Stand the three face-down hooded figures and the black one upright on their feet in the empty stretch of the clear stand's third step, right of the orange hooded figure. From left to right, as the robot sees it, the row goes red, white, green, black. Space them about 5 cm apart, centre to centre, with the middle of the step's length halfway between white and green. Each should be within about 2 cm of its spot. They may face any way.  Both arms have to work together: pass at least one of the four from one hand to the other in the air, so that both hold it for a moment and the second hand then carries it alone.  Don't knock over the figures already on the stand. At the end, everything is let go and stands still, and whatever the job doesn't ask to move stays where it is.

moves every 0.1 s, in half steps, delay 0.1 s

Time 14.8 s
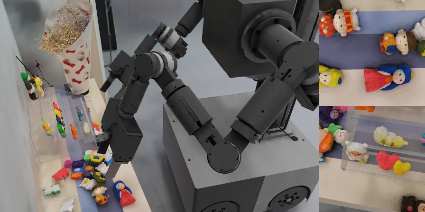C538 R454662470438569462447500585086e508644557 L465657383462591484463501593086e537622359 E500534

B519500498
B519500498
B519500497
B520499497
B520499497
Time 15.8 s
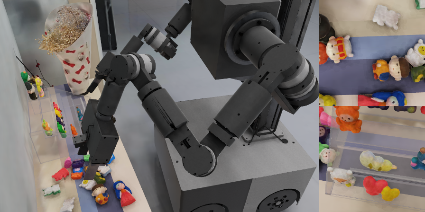C538 R441662469438569462449500586086e497644555 L451657382462591485464501593086e523622357 E500534

B520500497
B520500497
B520499497
B520499497
B520499498
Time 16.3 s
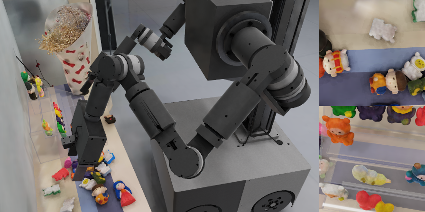C538 R435662468437569463449500586086e491644554 L444657381462591485465501594086e516622355 E500534

B520499498
B520500497
B520500497
B520500497
B520499497
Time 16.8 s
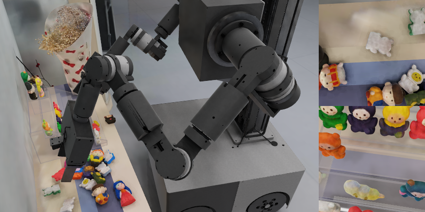C538 R428662468437569463450500586086e485644553 L437657381462591485466501594086e509622354 E500534

B519499497
B519499497
B519499498
B520500498
B520500497
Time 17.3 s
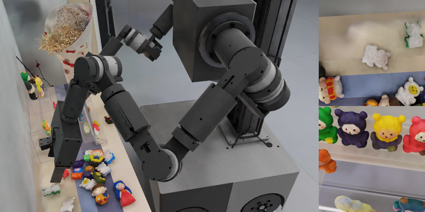C538 R422662467437569464450500587086e480644553 L430657380462591485466501594086e502622353 E500534

B515499498
B510499499
B505499499
hold
hold
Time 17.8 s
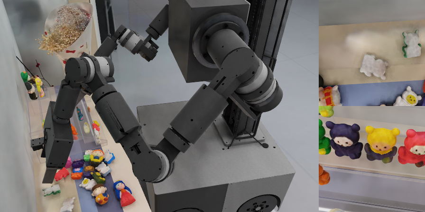C538 R418662467437569464451500587086e476644552 L426657380462591485466501594086e497622353 E500536

hold
E500606
E500606
E500560
E500514
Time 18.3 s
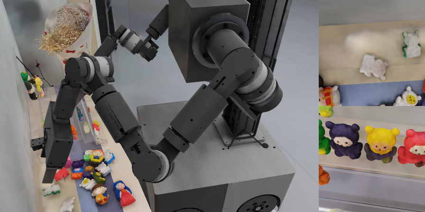C538 R418662467437569464451500587086e476644552 L426657380462591485467501594086e497622353 E500552

hold
hold
L495510505502498498500e497504506
L483530515505492497500e492512521
L473556527505486495500e487522536
L468580539507482493500e484528552
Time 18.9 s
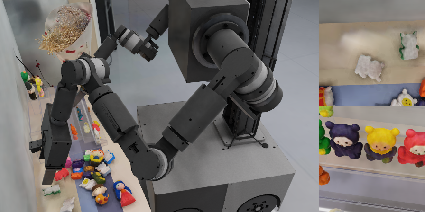C538 R418662467437569464451500587086e476644552 L423661382464592486462500593086e496624356 E500555

L469594547507480493500e485532560
L474600550503480492500e485532568
L482600552502482490500e487528569
L491588547501486492500e491522561
L497566536501490496500e496518546
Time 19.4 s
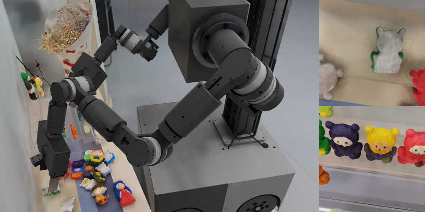C538 R418662467437569464451500587086e476644552 L417687394474595484446499584086e492631372 E500555

L500540520499494496500e499510530
L499516508e497502514
hold
hold
hold
